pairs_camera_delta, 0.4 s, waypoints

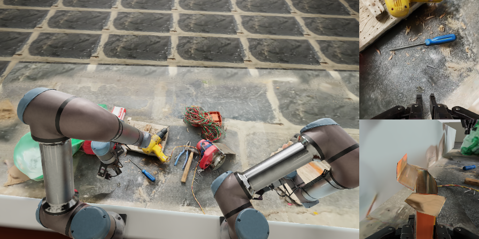R 382 449 1197, -87 47 15, -33 -78 54, 27. L -349 282 1120, -2 57 82, 63 64 -44, 14. Camera 1308, 2 -57 -82

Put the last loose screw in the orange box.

R: position x=+0 y=+8 z=+12 grip=-27 | L: position x=+0 y=+0 z=+0 grip=+1
